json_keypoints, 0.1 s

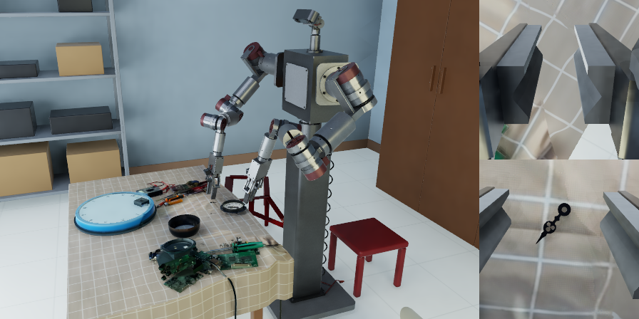R 377 -156 44, 18 3 -98, 9 -100 -1, 49. L 302 153 147, 18 -28 -94, -87 -50 -1, 17. Camera 895 1676 916, -32 -88 -34, -94 34 0
{"right": {"points": [355.5, -159.1, 161.8, 374.1, -121.8, 44.1, 380.5, -190.3, 43.5]}, "left": {"points": [281.1, 186.8, 260.4, 286.1, 143.8, 146.9, 318.5, 162.3, 147.5]}}

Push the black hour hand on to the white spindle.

{"right": {"points": [357.0, -158.8, 159.8, 375.3, -121.2, 41.9, 381.9, -191.1, 41.6]}, "left": {"points": [281.2, 186.8, 260.3, 285.5, 143.5, 146.8, 318.9, 162.5, 147.4]}}
